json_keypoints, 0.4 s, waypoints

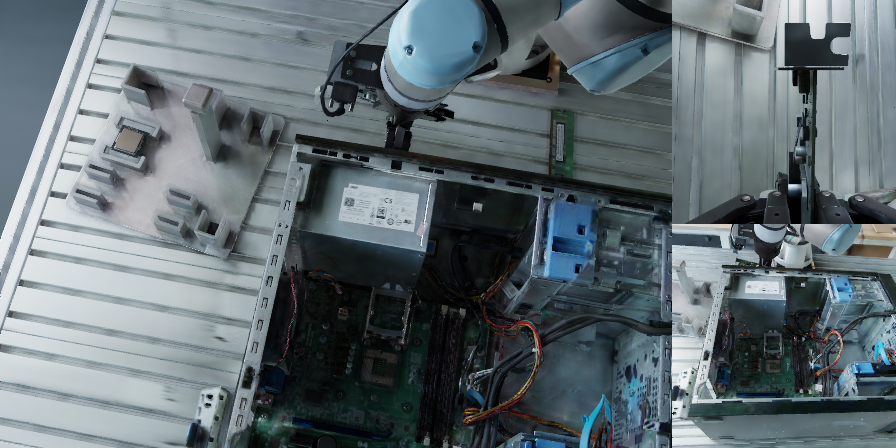R 178 -114 73, -32 -9 -94, -95 0 32, 18. Camera 667 -99 896, -37 -7 -93, -19 98 0
{"arm": {"points": [216.1, -103.4, 186.0, 195.9, -113.6, 66.6, 160.1, -113.7, 78.6]}}

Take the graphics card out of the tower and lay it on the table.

{"arm": {"points": [214.3, -99.3, 171.6, 188.4, -110.1, 54.1, 162.2, -110.1, 63.2]}}
